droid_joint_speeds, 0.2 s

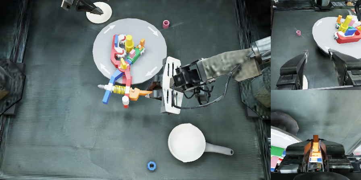R joints 10 -4 33 -14 32 -155, -50 -56 125, 4 50 -87, -100 7 0, 10. L joints 57 10 27 -77 62 111, 236 92 155, -26 -86 -43, -96 23 13, 46. Camera -263 -23 776, 33 1 -95, 2 -100 0

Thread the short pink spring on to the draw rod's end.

[0.00, 0.00, 0.00, 0.00, 0.00, 0.00, 1.00, -0.16, 0.87, -0.54, -0.55, -0.04, 0.74, 0.29]
